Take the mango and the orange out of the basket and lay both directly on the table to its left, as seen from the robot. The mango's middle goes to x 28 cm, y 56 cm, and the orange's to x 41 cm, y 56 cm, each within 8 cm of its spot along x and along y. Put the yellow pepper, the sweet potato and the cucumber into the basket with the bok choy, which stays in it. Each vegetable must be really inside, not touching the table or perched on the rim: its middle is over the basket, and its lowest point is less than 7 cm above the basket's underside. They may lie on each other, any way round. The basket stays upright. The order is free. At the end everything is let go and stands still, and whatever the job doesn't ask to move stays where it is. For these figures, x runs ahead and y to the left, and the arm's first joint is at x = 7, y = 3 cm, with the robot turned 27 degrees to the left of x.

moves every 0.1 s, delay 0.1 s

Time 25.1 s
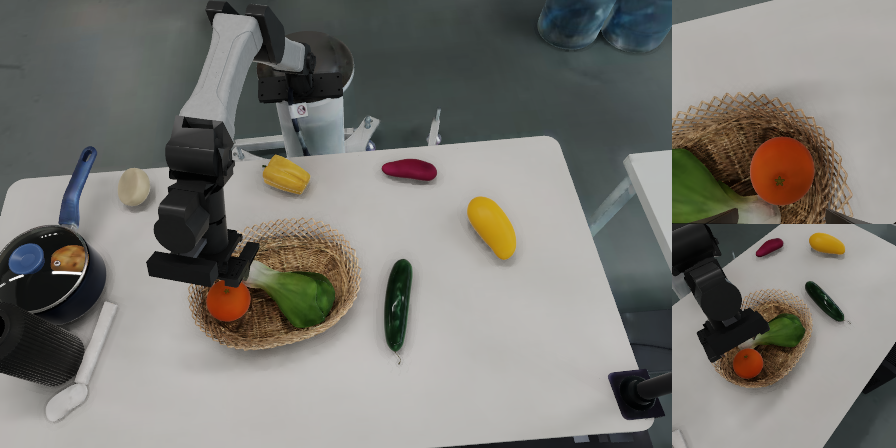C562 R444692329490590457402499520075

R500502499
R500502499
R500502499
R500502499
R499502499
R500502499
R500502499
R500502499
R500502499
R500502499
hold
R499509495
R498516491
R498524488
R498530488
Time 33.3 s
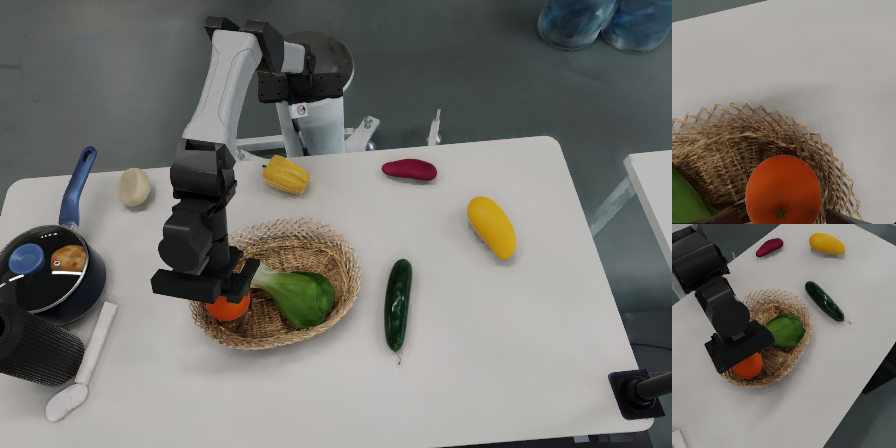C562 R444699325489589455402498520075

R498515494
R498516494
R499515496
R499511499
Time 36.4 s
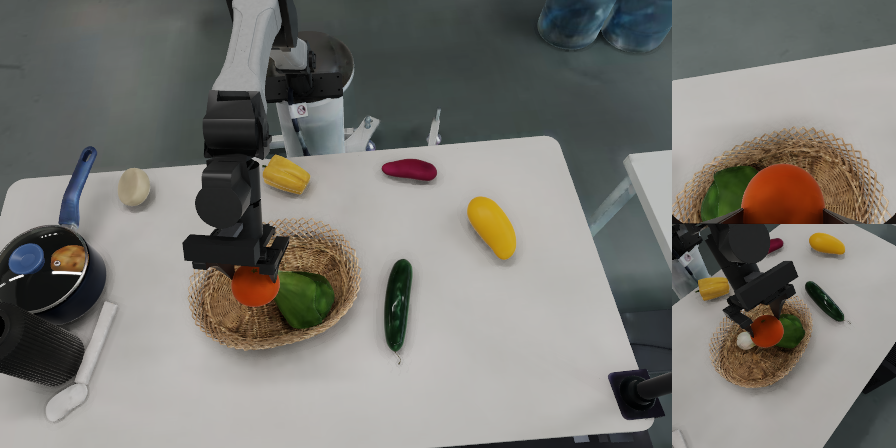C562 R464678322496579439400501509063

R577506513498478501490
R576509513498477501490
R576504513497475501490
R577499511496474500490
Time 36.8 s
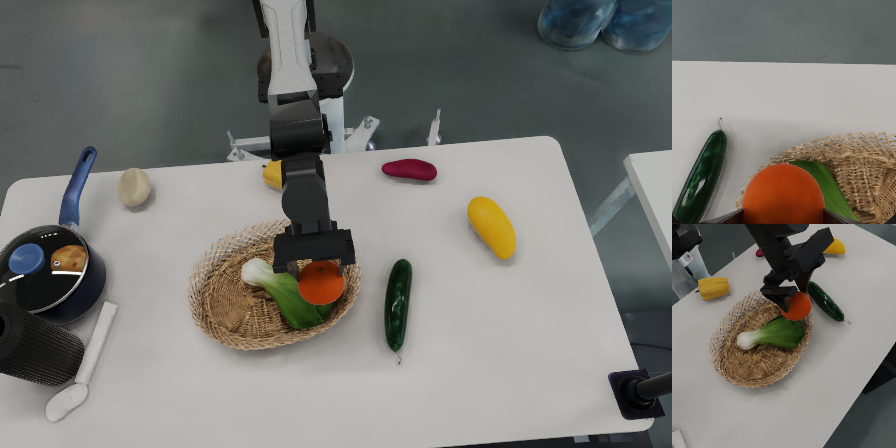C562 R490684324509579439401501487063

R577500510495474500490
R577507510496473500490
R577516510498473501490
R578524510500473501490
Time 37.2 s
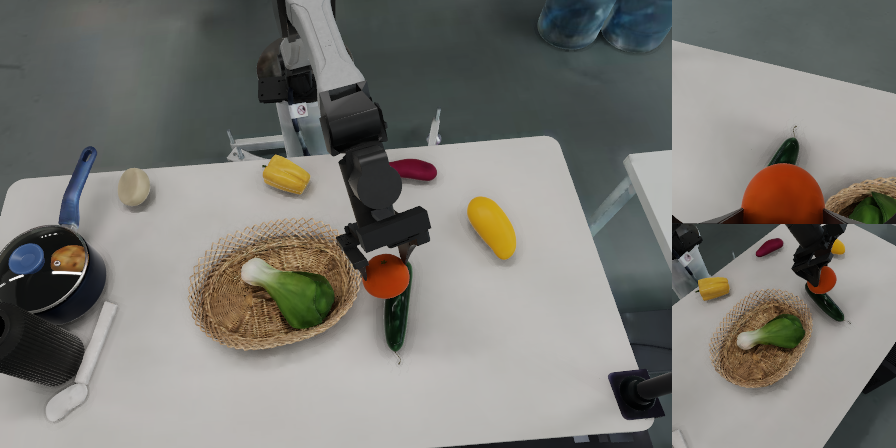C562 R516683326526575439408501461063

R579524506500473501490
R575522503498476500490
R569521502496478499490
R552526502496485499490
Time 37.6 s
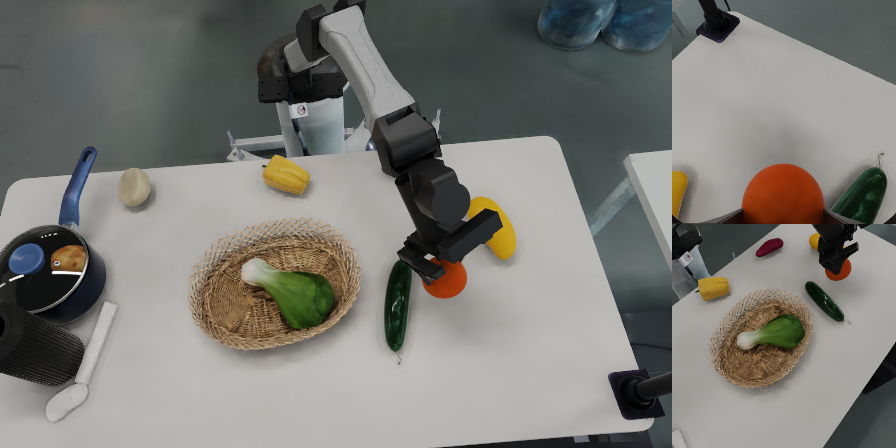C562 R541694329540577450421502439063

R538532500497490500490
R522528500498494501490
R513526501500497501490
R506518502
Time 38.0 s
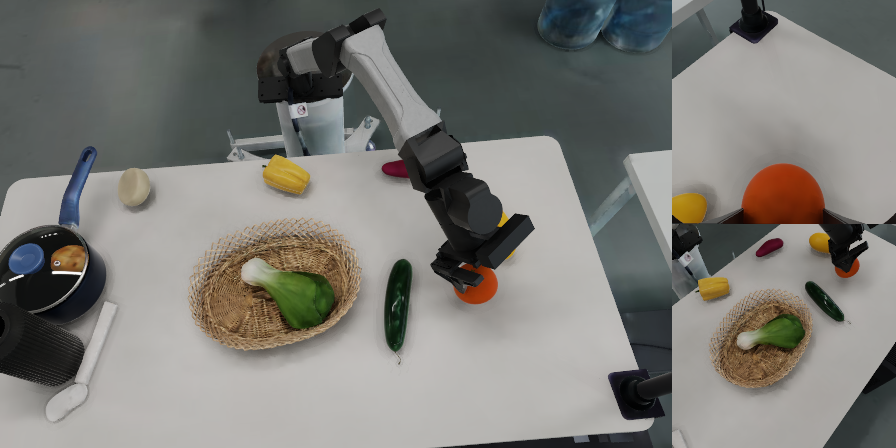C562 R554703329546574451427501432063

R503513504
R501513505501498502490
R501512505501498502490
R501512505502498502490
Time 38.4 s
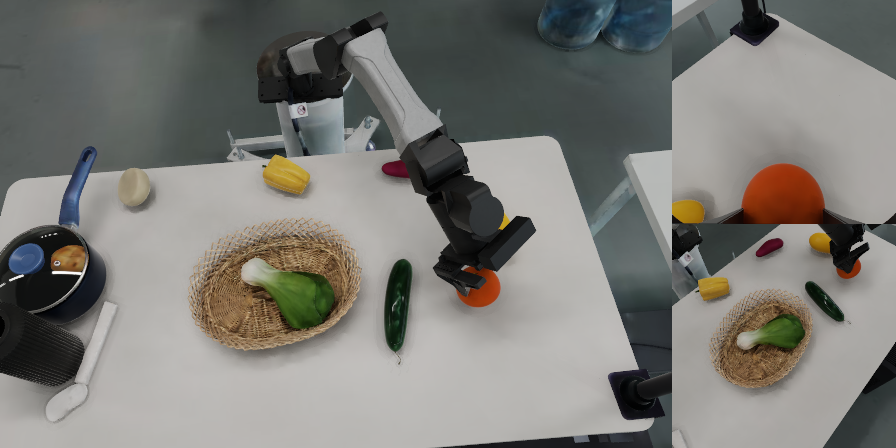C562 R554704328547573451427501432063

R501511505501498502490
R501509504
R501508504
R500504501
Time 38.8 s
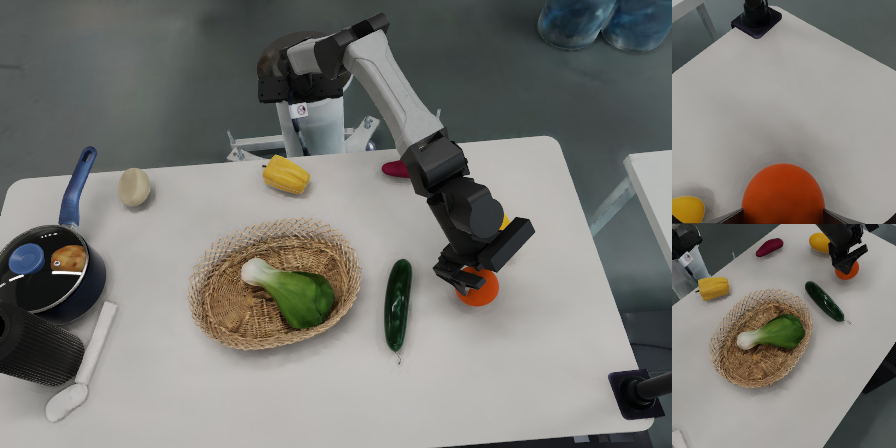C562 R555706329546574452428501431062

hold
hold
hold
R500500500500500500514
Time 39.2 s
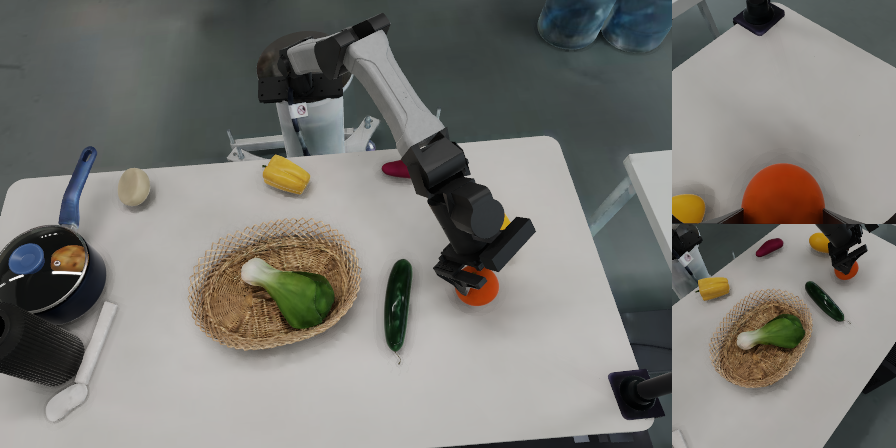C562 R555706329546575452428500430062

R500500500500500500513
R500500500500500500510
hold
hold
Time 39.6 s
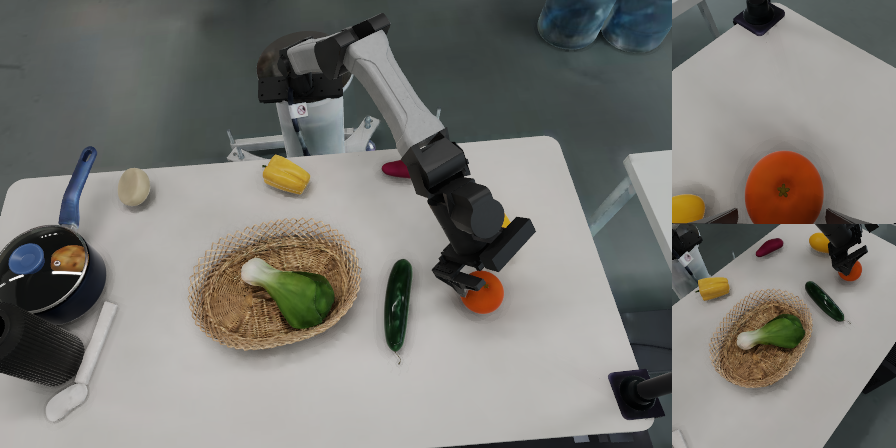C562 R555706329546575452428500430075

hold
R491491507501502500500
R483481513501503500500
R468473515502517502500
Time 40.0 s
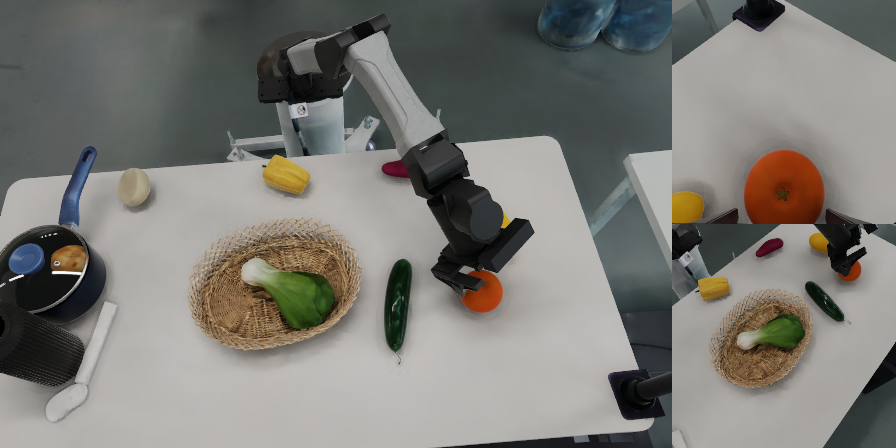C562 R554710331545577454428501430075

R458452509499531501500
R452442500497543501493
R448445495498550500493
R445457495500553500500
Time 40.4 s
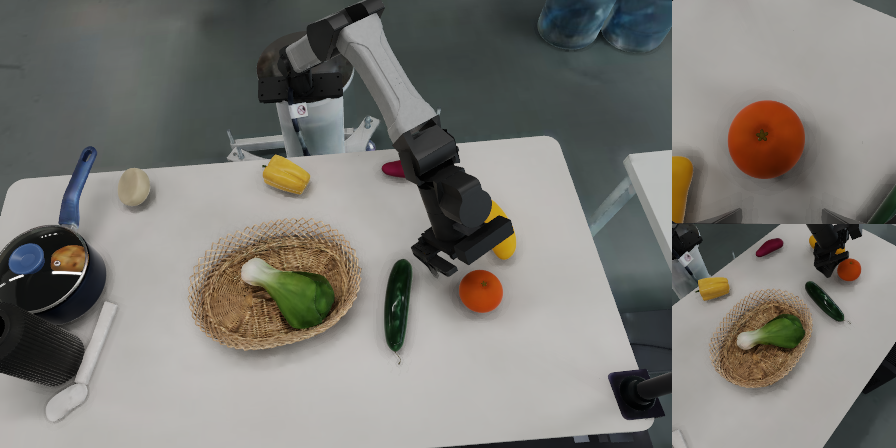C562 R543707338528583452414500449067

R442466494501555500500
R450469488498550499495
R460466479493544497495
R475475473491531495500
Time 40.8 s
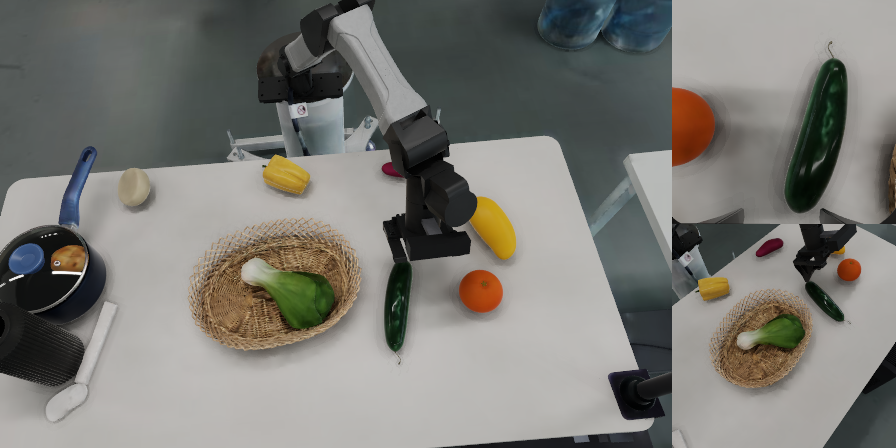C562 R526705341498589454400494493062

R484489475492521496500
R491495481494512497500
R496494486495508498500
R497489489496506498500
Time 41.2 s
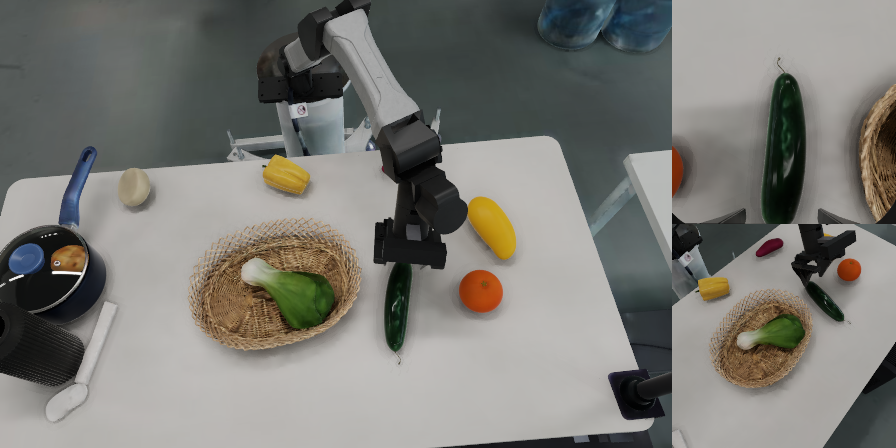C562 R522705337491587451401496511061

R497486490495505498500
R497486490495504499500
R497486490496504499500
R498486490496504499500
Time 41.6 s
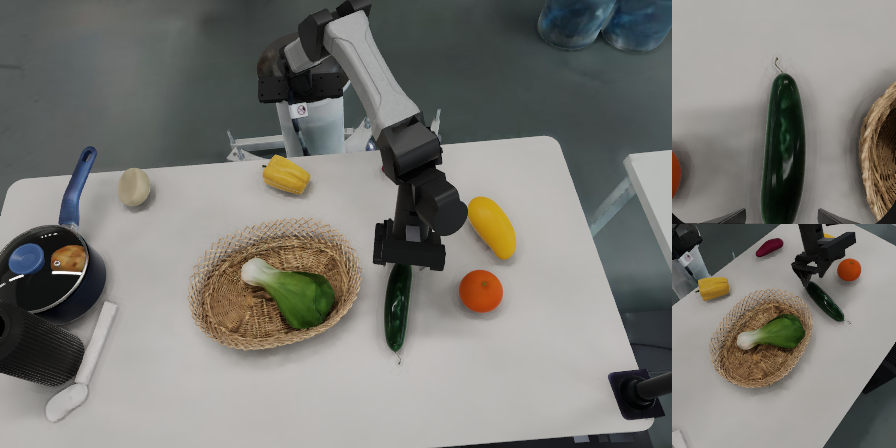C562 R522705336490587451401496513061

R498490493497503499500
R497498498
R498501501
R499501502
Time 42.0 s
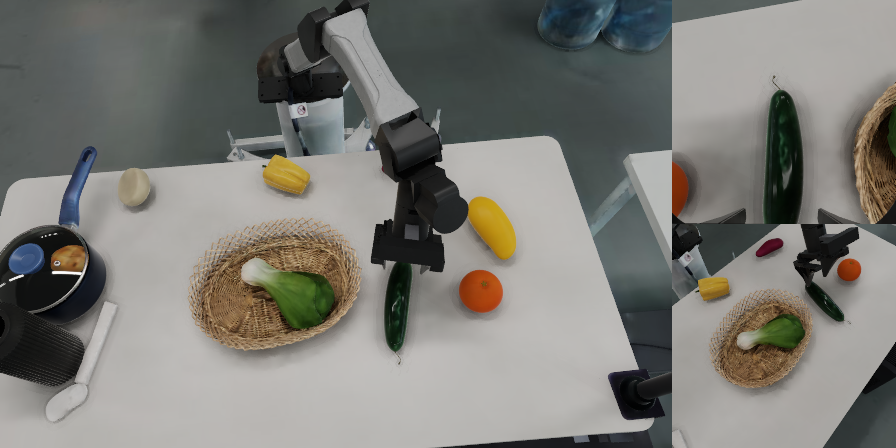C562 R521701334490585448401498516061

R500501502
R500501502
R500501502
R500501502
hold
R500501502
hold
R500501502
hold
hold
R500501501
R500501501
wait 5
R499509494
R497519487
R495529480
R492539477
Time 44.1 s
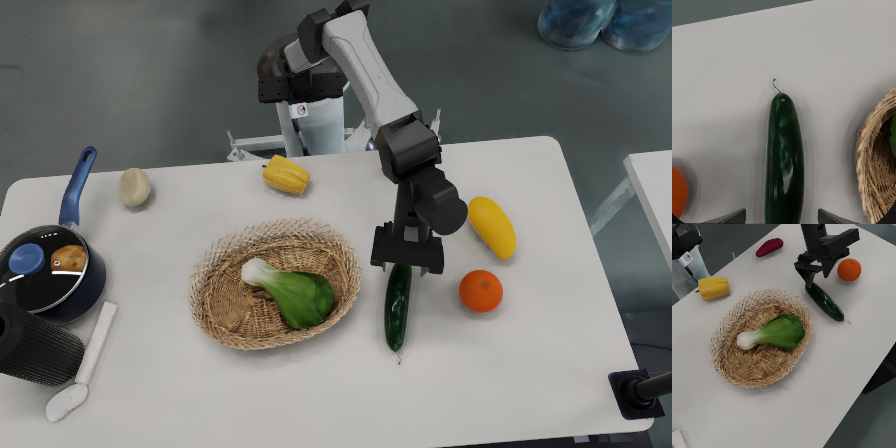C562 R521703332490584447401499517062

R493536479
R498523479500499500500
R505504482497499498500
R509494484495498497500
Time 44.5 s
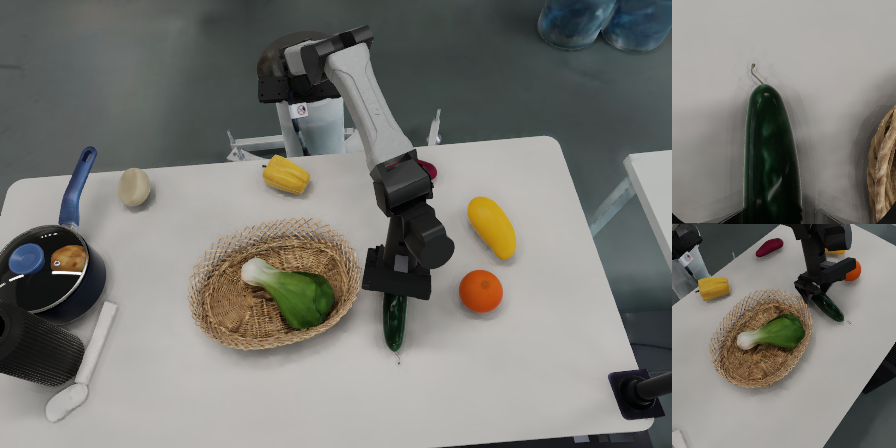C562 R517716329486586452402495519062

R509494487496498498500
R507495490497498498500
R507496491498498498500
R506497492
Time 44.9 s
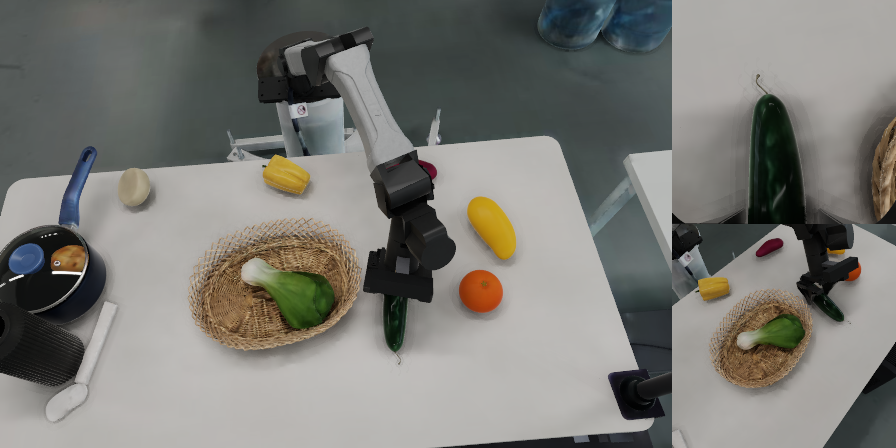C562 R518715327487586450402496519061

R506497491498498498500
R505498494
R503500496
R502500498
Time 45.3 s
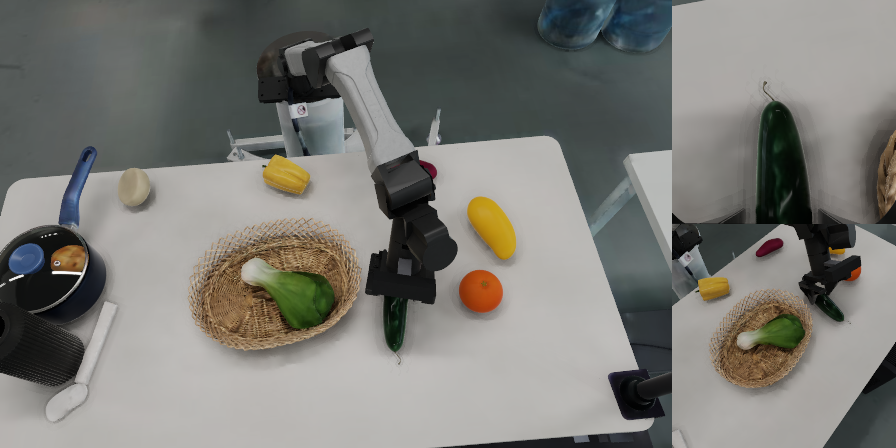C562 R519715326489585449402498518061

R501500499500500500460
R501499499499500500460
R500499499499500500474
R500500500500501500483
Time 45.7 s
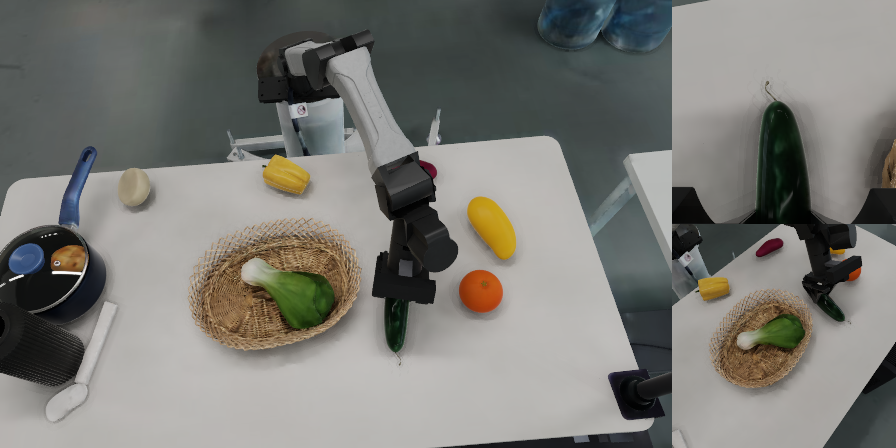C562 R520715325490585448401498517039

R499501502501501501484
R499500501500501501484
hold
hold
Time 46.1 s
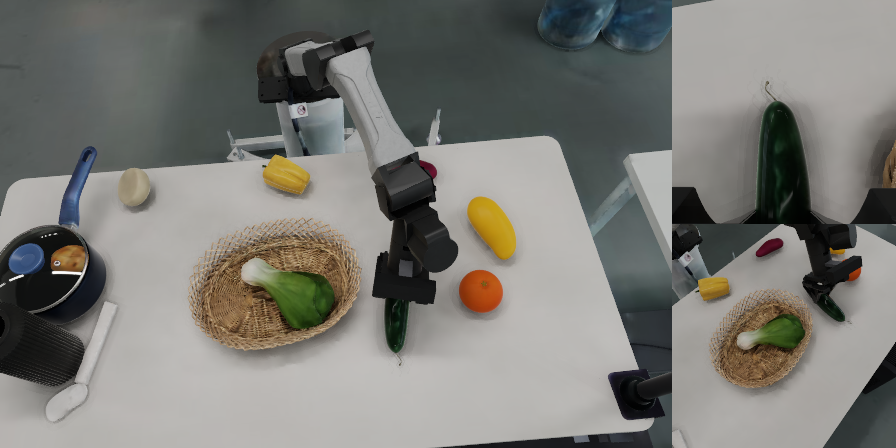C562 R520715325489585448401498517038

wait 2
R498488506
R498476511
R495456520500499500490
R494435526498497499490
R487423525493486497490
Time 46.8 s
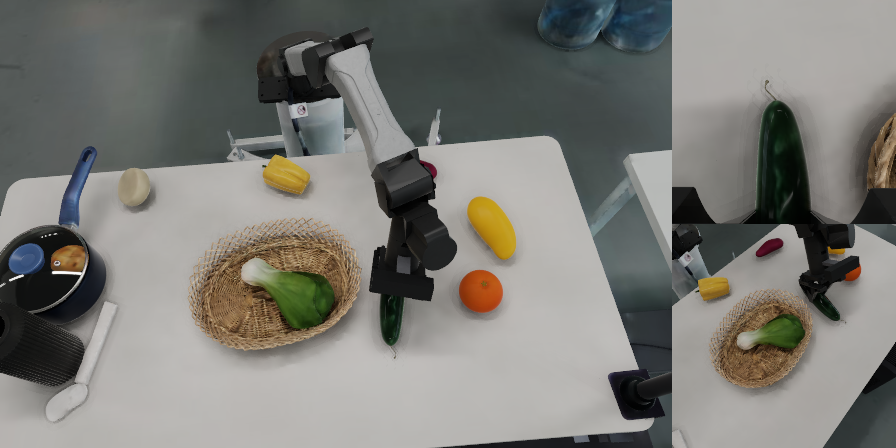C562 R517713329486587453402494517038

R478421525491475496490
R469442523492463497490
R458465520494456498490
R454488518496451500490
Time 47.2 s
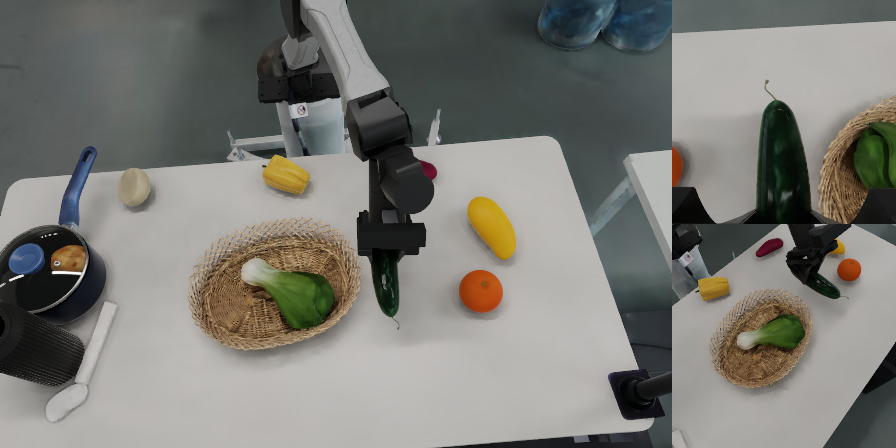C562 R511692334501582442400499497038

R459499519497447500490
R467499517495444497490
R471494515492442494490
R470497515491444492490
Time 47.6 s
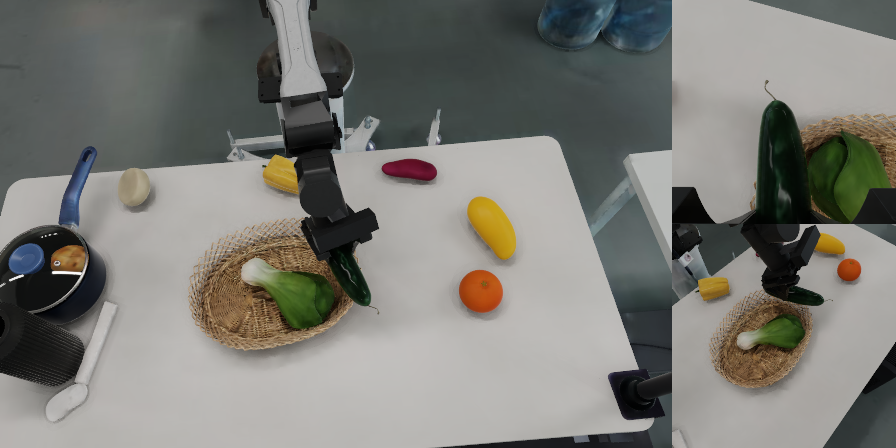C562 R492695337526583450411501455038

R470504514489446491490
R478515508488457492490
R485525502488468493490
R494524503491479495490
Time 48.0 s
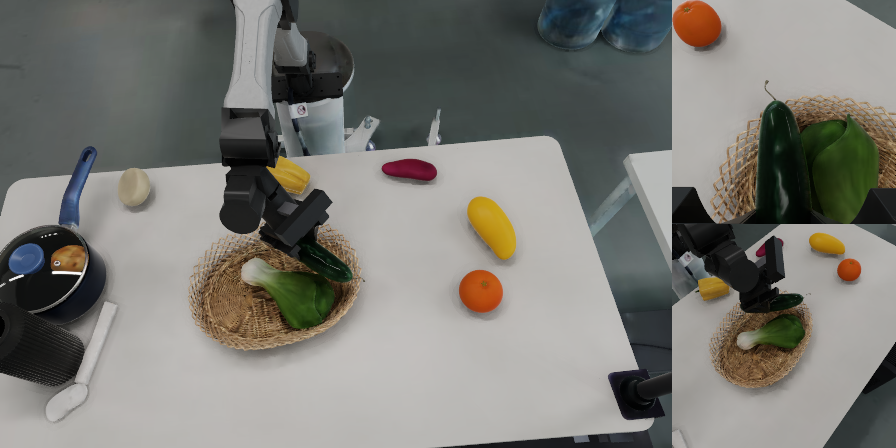C562 R479699341550579464437505422038

R500522507495487496490
R503515508497492497490
R502510508499495497490
R502507507500497497490
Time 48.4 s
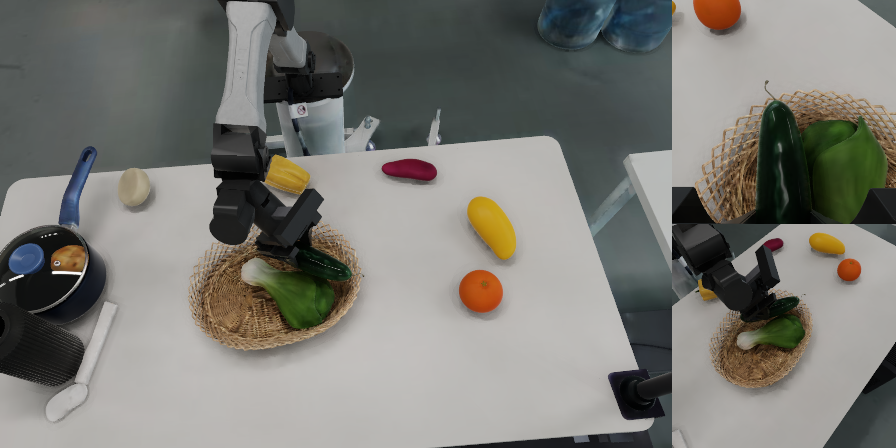C562 R478704341556576466448501415038

R501506506500498497490
R502506506501498497490
R502506507501498497490
R501504506
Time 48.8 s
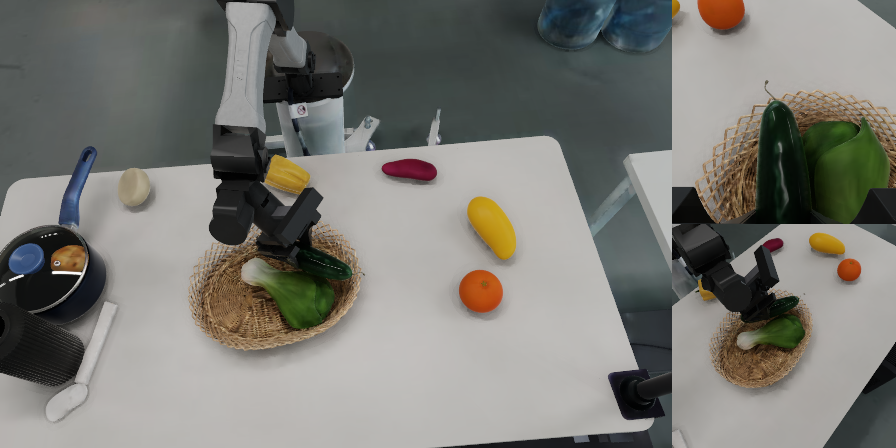C562 R478704341557575467449500414038

R501503504
hold
hold
hold
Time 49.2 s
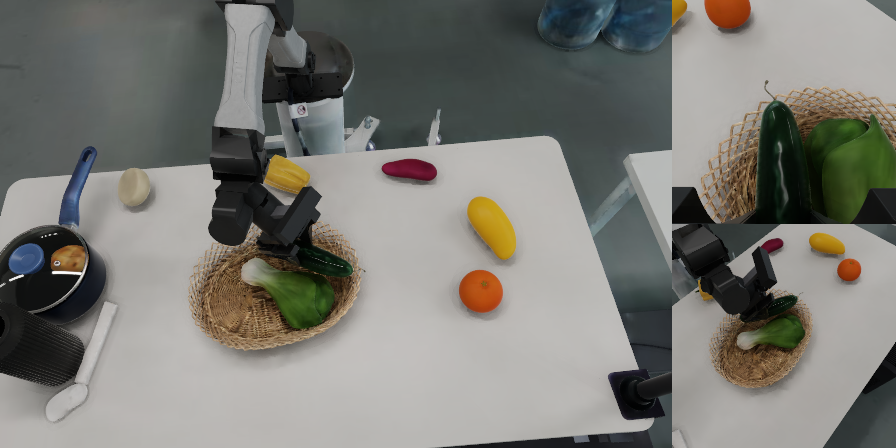C562 R478705343559574468450502413038

hold
hold
R500499500500501501517
R500499500500501501517
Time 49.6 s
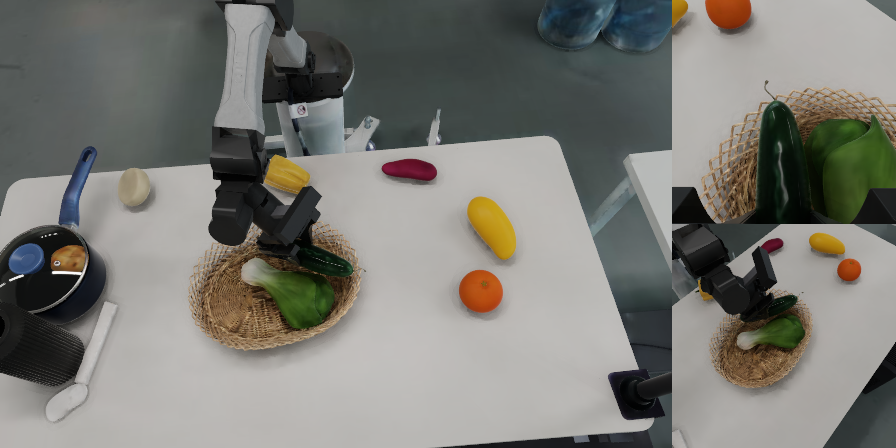C562 R478705343559574468450502413039

R500499500500501500514
hold
hold
hold
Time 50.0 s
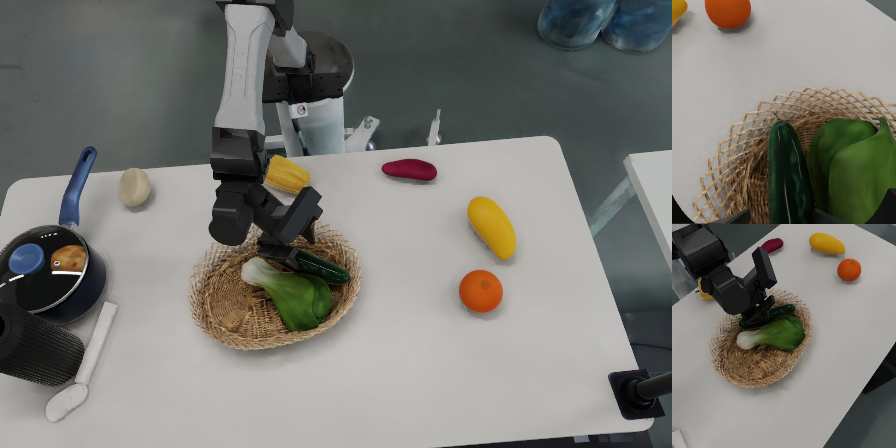C562 R478706343559574468450502413054

hold
hold
R499484500
R498470501
R495446503499500502500
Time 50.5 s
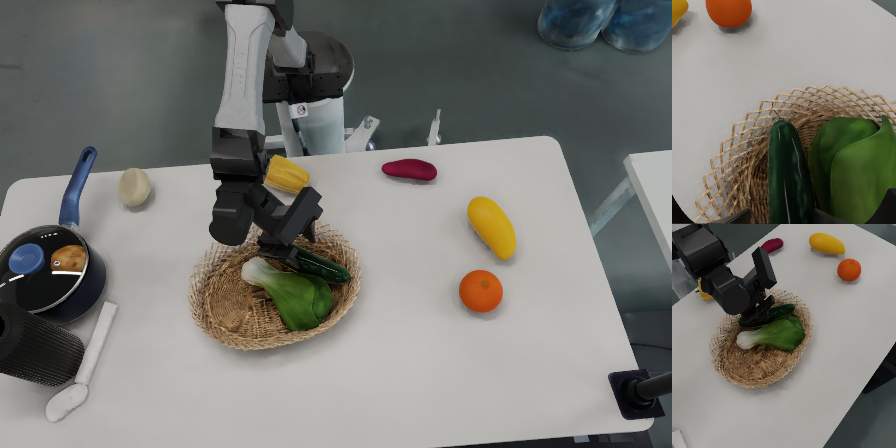C562 R478706344560574470450505413054

R492423498495500504500
R487426510494499510506
R483438524495499515506
R480469546500498522509
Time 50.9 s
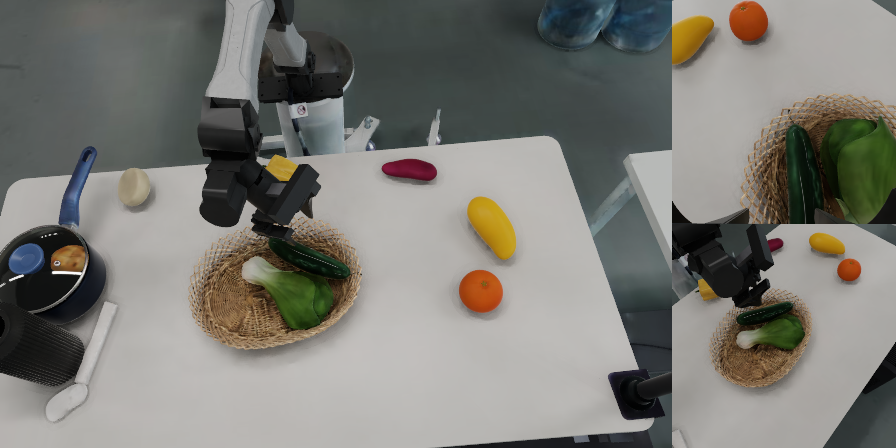C562 R477690351558578476450511414058

R477494558504497527505
R476513570509497529509
R477521574512496530505
R479518564510496528507
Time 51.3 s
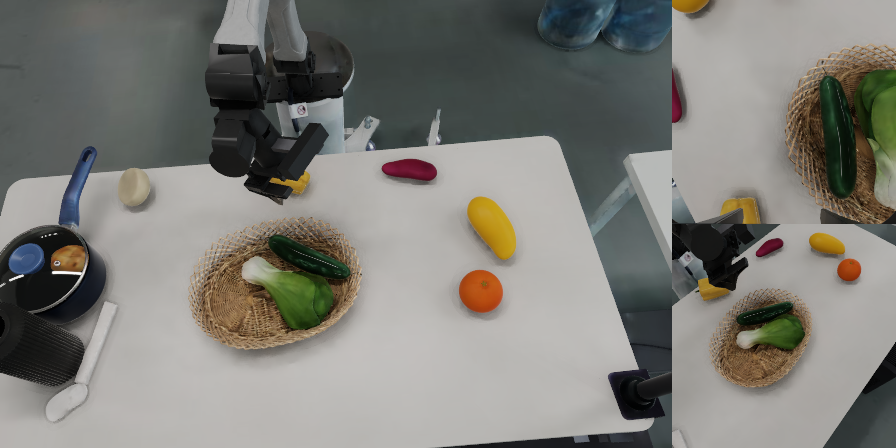C562 R472689371539590483448506415068

R480513554508496525500
R483507538505497520500
R486504528503498515500
R490500515501499510500
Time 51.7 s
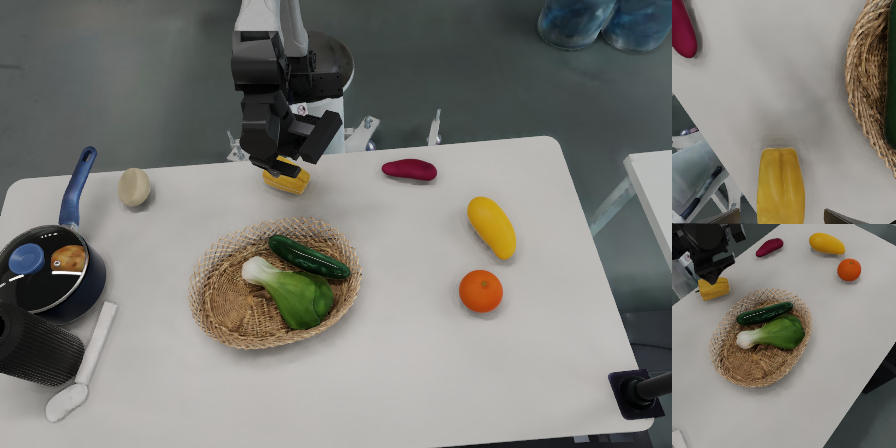C562 R468695389519598494451504413072

R494496507499499506500
R497495502498499504500
R499495501498499503500
R500495500
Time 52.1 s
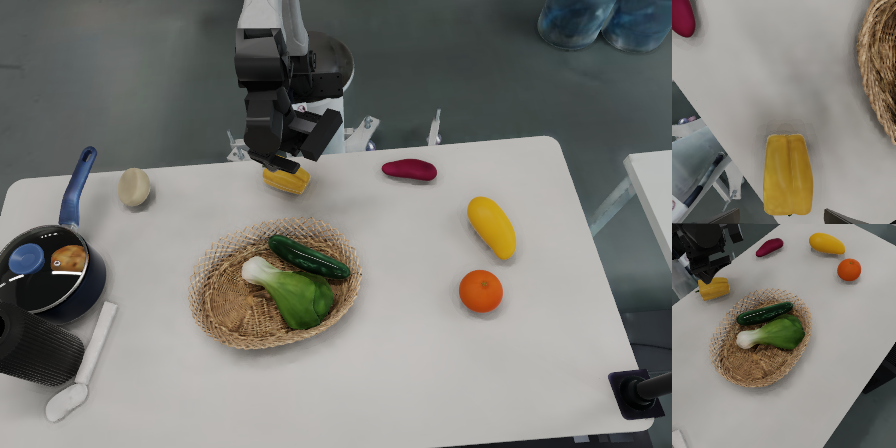C562 R466695391514599496450503413072

R500495500
R500496500
R500497500
hold
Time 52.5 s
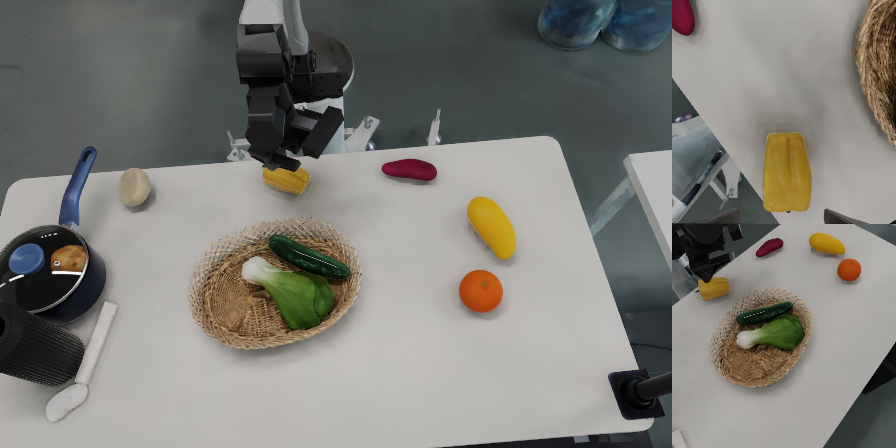C562 R466694391512599494451501413072

hold
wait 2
R500514500500502500500
R500528500500504501500
R502541502502504501500
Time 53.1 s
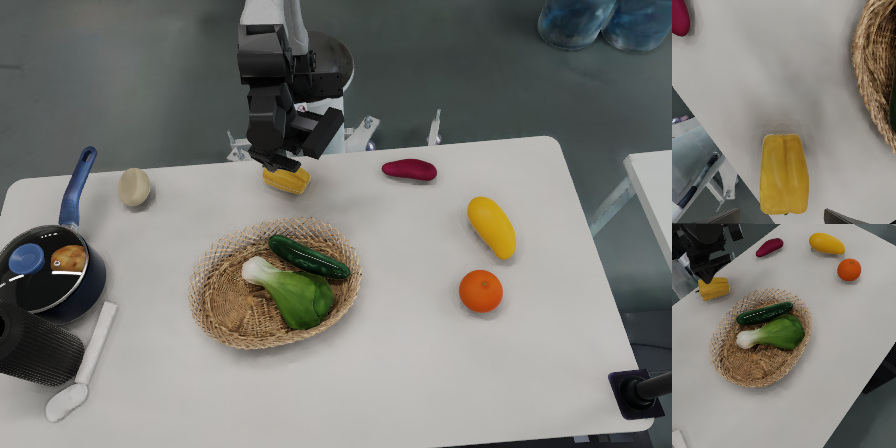C562 R466696390512599492451499413072

R503546503503504501500
R503541503504503500500
R503537505506502500500
R501524503505501500500
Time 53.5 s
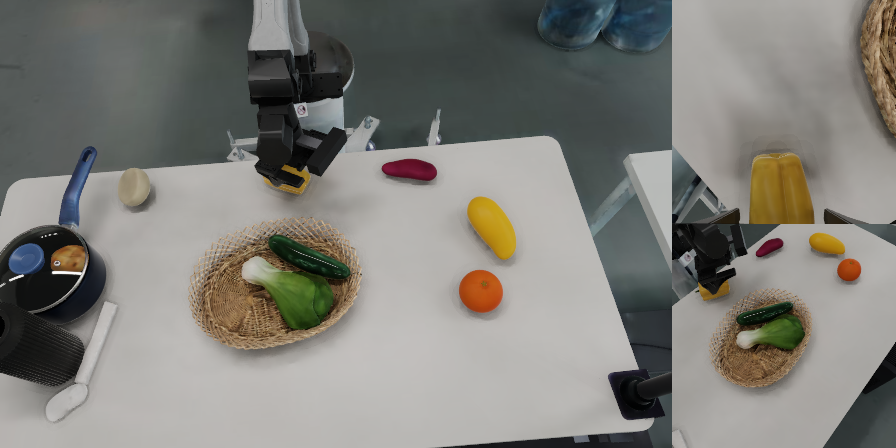C562 R467708390511599490448497415072

R499515499504501500500
R498510499504501500500
R498508500503500500500
R498506499
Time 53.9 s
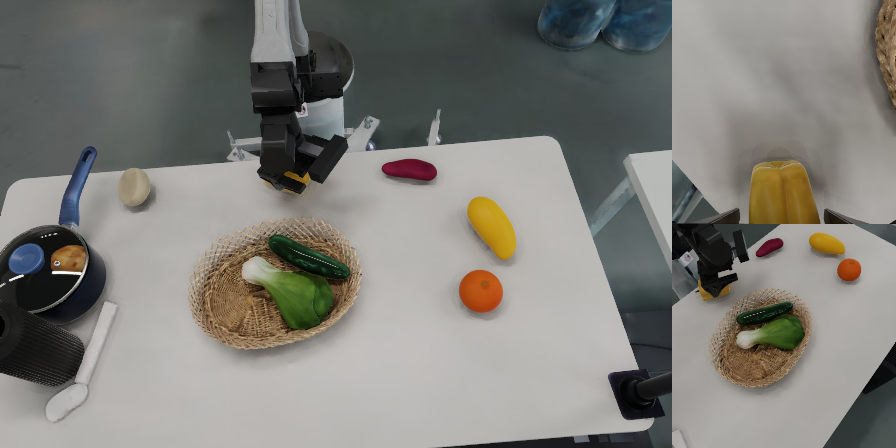C562 R467711390510599492448499415072

R498506499
R498506499
R498506499
R499505499502500500467
R499503499501500500467
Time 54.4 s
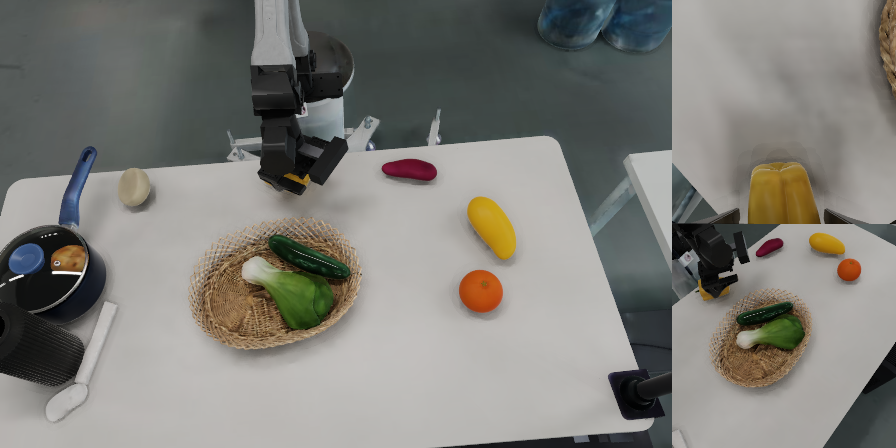C562 R467713390510599493448500415065

R500501498500500500481
R500501498500500500486
R500501498500500500487
R500500498500500500487
R500500498
R500500498
R500500498
R500500498
R500500498
R500500498
R500500498
R500500498
R498489494
R497477490
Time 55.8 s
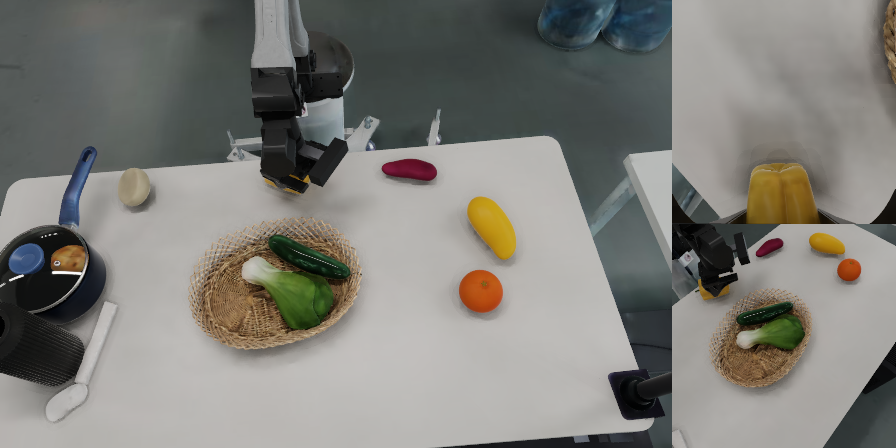C562 R467713391510599494447501415053

R495457482
R492442474496501500490
R489440465494504499490
R487445462494507498490
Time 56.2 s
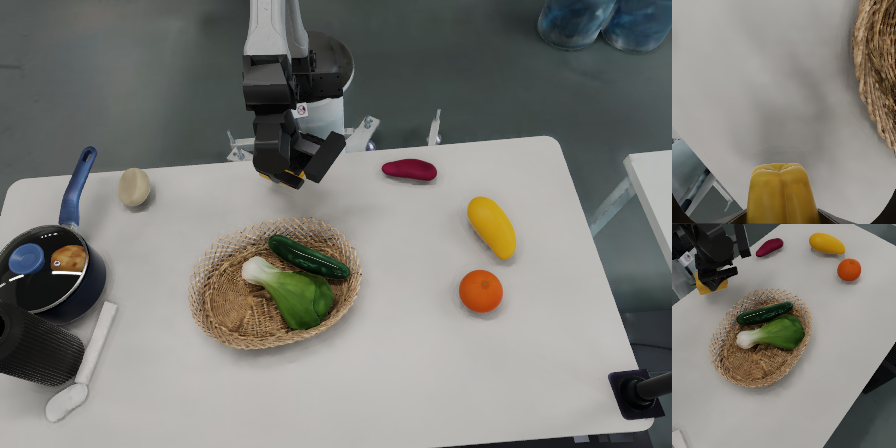C562 R466700386510599496446503416053

R484458456495513496490
R483467452494519494490
R481482443492528492490
R481491439491535490490
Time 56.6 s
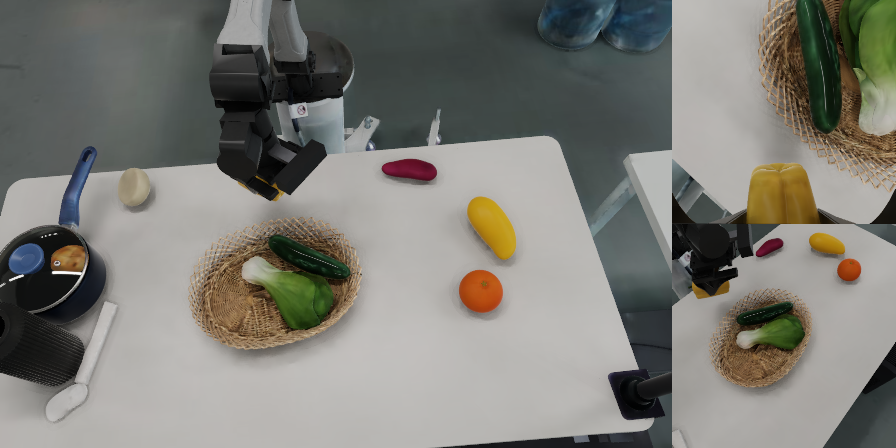C562 R459687370510599488436498424053

R481501437490540488490
R481505436489543488490
R481506437489544489490
R482506436488545490490
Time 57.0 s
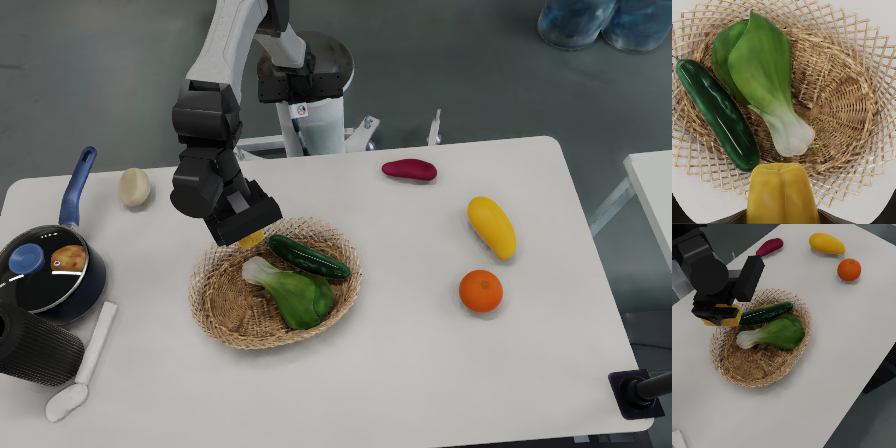C562 R450689347509596472411495454053

R483514442489541492490
R483522449491537494490
R487530466495527495490
R491534478498519496490
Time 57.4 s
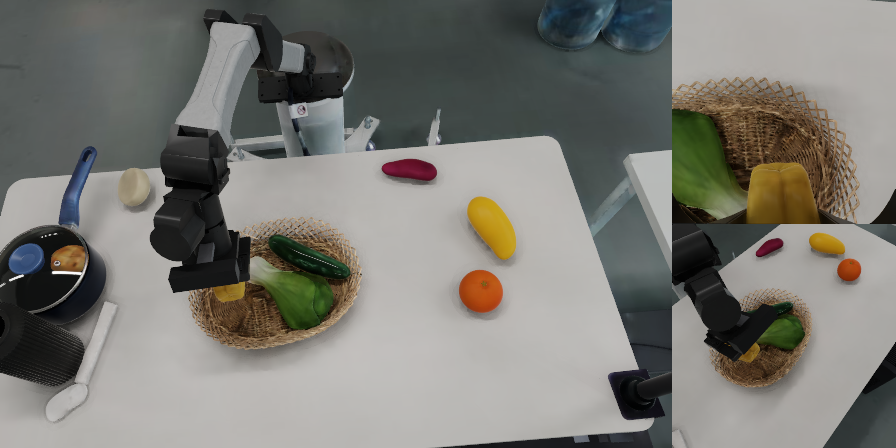C562 R445697327502590457401497489053

R495527490500511497490
R498524497501507498490
R499519503503504498490
R500514506504503498490
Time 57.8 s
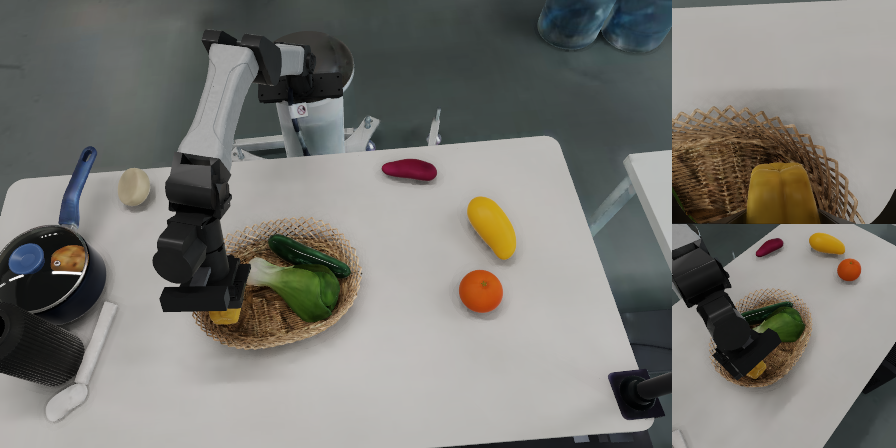C562 R443704321498588453400498500053

R500509506503503498490
R500507506503502499490
R500506506503502499490
R500506506503502499490
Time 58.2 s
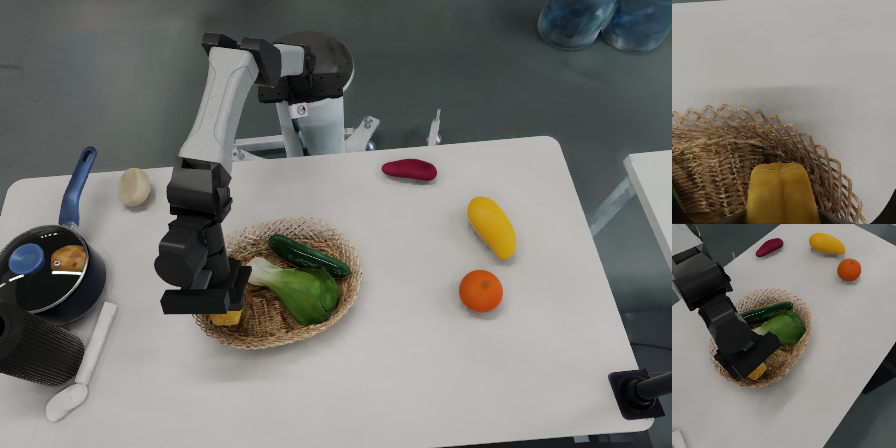C562 R443705321498589454400499501053

R500506506502502499490
R500506505
R500503503
R500503503
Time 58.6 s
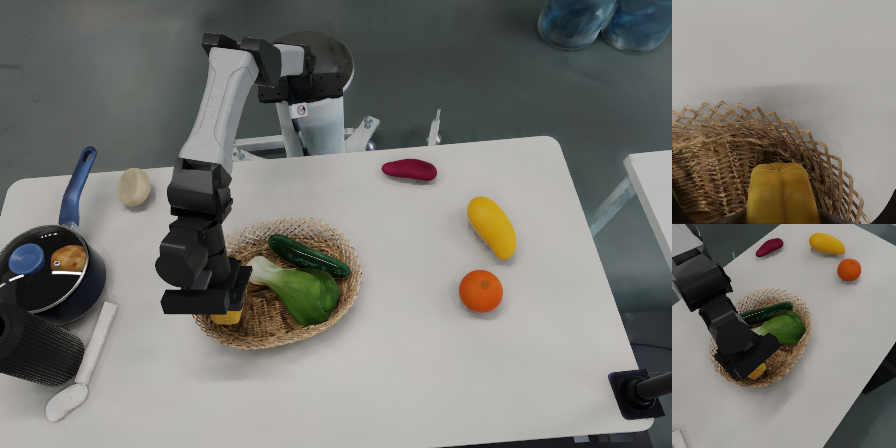C562 R443706322498589455400499503053

R500503503
R500503503501500499517
R500503504501500499517
R500502503501500499514
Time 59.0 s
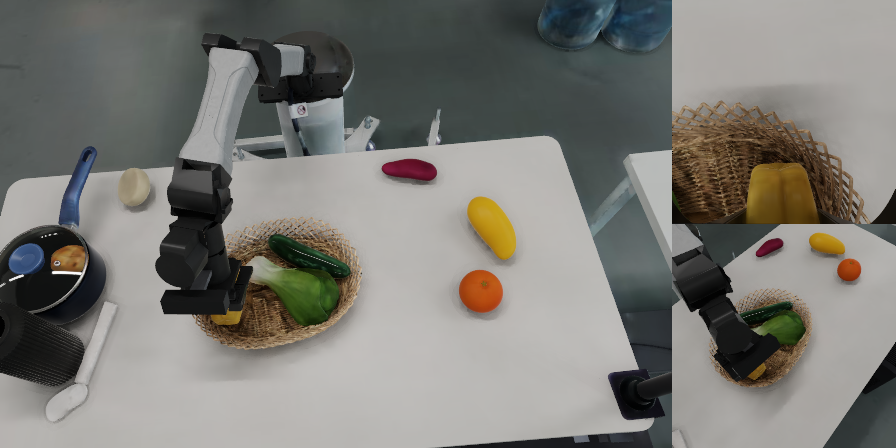C562 R443707322498590456400499503063

R499495498
R499492496
R499493496
R499493496
R500481503
R500469510
